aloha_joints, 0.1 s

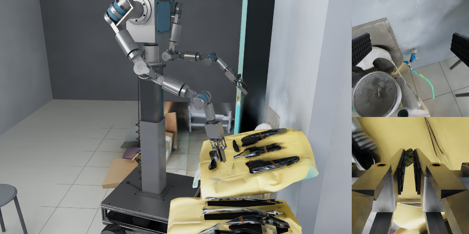R joints 133 -74 -111 -31 34 56 -78, 552 -368 40, 28 8 -96, 91 -34 23, 10. L joints -79 -90 104 -101 18 46 -19, 564 396 201, 73 1 -68, -1 -100 -3, 92. Torso joints 331. Base. Camera 839 -1891 834, -32 88 -34, 94 34 0
[-1.383, -1.574, 1.813, -1.765, 0.309, 0.800, -0.326, 0.99, 2.314, -1.294, -1.936, -0.541, 0.593, 0.974, -1.355, 0.10, 0.331, 0.000, 0.000, 0.000]

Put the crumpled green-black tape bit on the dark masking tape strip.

[-1.383, -1.574, 1.813, -1.765, 0.309, 0.800, -0.326, 0.99, 2.292, -1.276, -1.934, -0.617, 0.586, 1.019, -1.331, 0.00, 0.331, 0.000, 0.000, 0.000]
